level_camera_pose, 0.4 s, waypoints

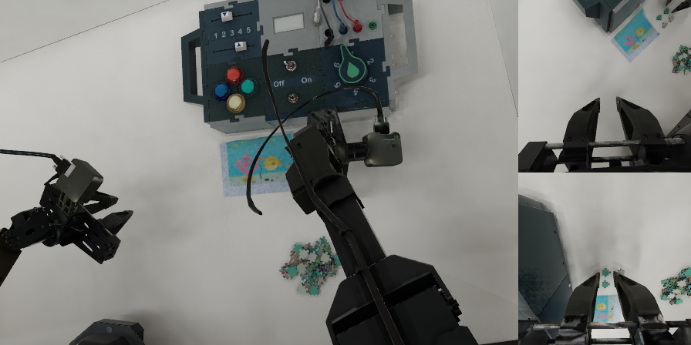R -124 837 79, 0 100 -2, 7 -2 -100, 23. L -465 722 0, 23 94 24, 78 -3 -63, 30. Camera 859, -29 95 7, 96 29 0
R469709270500600498507498400023 L384680250523594524578497437030

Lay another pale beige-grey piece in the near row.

R469705270499600498545499411034 L384681250523595524578497437030
